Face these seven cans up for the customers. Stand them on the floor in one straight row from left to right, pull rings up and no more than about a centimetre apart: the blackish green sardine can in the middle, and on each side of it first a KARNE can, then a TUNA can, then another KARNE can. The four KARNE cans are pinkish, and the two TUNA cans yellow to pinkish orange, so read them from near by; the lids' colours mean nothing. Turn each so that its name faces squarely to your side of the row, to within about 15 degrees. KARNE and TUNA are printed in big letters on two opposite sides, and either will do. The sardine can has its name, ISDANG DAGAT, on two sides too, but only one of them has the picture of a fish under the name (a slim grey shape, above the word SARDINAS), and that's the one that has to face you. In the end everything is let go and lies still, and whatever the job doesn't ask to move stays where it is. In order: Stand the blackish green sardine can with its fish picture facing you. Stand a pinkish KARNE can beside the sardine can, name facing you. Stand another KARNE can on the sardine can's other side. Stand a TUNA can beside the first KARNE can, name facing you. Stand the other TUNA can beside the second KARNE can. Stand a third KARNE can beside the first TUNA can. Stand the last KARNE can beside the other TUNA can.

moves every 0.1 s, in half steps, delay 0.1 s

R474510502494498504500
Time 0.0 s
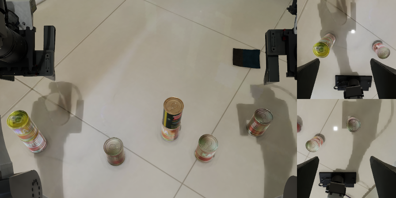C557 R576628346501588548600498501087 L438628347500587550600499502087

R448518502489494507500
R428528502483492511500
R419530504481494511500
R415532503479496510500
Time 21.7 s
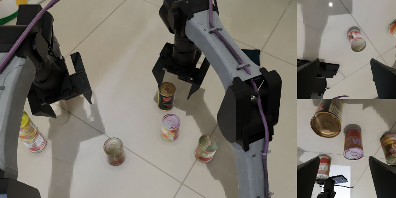C557 R521668363501600499590499457083 L457650338509596526591481536087

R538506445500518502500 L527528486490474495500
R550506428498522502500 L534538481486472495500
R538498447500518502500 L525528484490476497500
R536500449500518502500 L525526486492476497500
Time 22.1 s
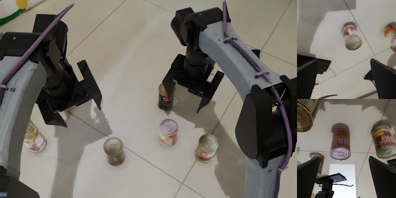C557 R527669355501600499587499452083 L462654336509597521587482546087

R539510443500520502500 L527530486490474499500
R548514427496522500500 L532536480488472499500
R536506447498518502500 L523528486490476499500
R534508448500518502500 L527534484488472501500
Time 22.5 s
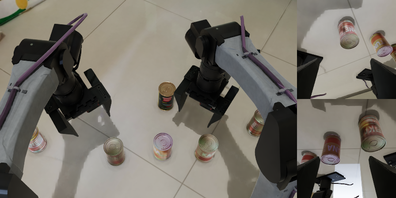C557 R533669344501600499583499445083 L467660333509599515582485556087

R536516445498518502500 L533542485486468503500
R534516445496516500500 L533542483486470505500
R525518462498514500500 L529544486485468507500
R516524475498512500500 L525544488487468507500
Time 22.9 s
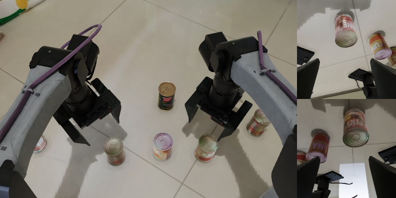C557 R539670336500600499579499439083 L473665330507599509575489566087

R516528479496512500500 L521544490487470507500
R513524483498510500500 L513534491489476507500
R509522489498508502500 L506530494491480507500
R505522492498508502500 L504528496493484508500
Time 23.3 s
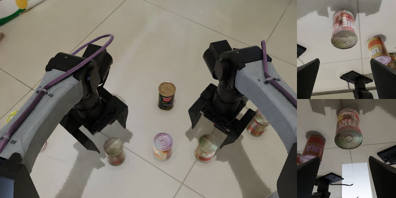C557 R541673333500600499577499436083 L477671329504600503565495576087

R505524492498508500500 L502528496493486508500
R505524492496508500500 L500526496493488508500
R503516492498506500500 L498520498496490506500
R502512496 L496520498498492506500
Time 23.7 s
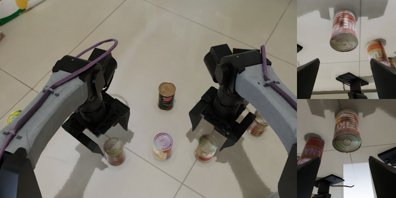C557 R541675332501600498576498435083 L478674328502600500561498579087

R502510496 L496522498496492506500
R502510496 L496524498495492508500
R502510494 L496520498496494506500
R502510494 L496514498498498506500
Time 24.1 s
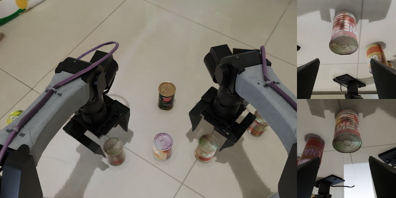C557 R541675332501600498575498434083 L478675328501600499558500581087

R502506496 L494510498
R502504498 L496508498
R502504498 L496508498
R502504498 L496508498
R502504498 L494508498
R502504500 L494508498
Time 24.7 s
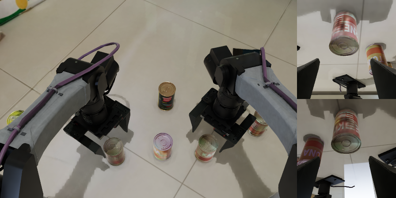C557 R541676332501600498575498434083 L478676328501600499558500582087

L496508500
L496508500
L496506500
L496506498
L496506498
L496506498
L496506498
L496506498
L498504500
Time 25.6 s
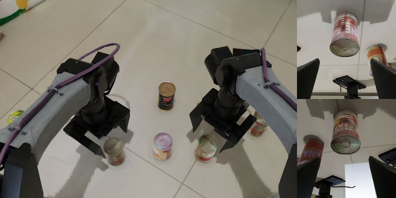C557 R541676332501600498574498433083 L478677328500600499558501582087

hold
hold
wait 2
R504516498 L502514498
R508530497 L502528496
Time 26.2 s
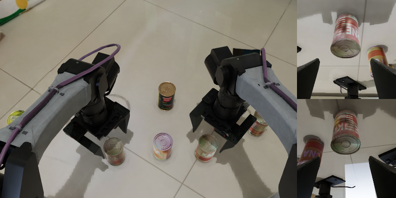C557 R541676332500600498574498433083 L478677328499600499558501582087

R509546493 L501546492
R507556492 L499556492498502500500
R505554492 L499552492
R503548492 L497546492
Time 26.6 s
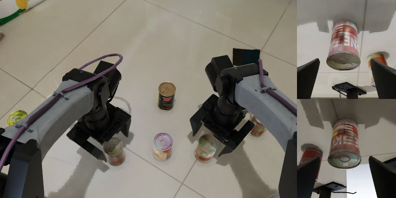C557 R542684332500600499573499432083 L478685328500600500558500582087

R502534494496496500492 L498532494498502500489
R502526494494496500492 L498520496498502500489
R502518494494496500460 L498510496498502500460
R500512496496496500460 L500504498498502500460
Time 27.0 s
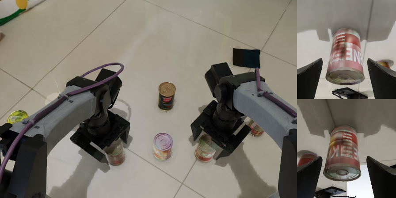C557 R542689332500600499573500432068 L478690327499600499558501582069

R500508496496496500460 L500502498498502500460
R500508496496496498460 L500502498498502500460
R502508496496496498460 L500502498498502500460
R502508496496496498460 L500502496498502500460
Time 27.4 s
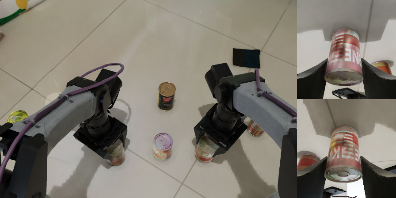C557 R542689332499600499573500432053 L478690328499600499558501582053

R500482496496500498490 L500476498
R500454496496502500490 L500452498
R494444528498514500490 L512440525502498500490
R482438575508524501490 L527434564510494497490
